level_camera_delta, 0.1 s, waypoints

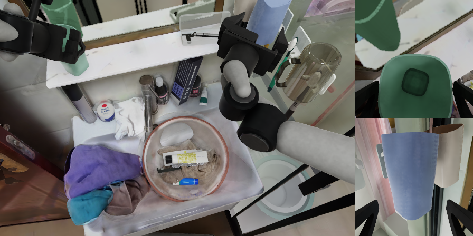R 165 355 408, 49 -2 87, -87 -7 49, 80. L -264 413 421, 12 78 61, 96 6 -27, 88. Camera 954, -1 88 48, 100 1 0

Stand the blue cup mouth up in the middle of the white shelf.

R504502509502507498499 L499482482499501498501
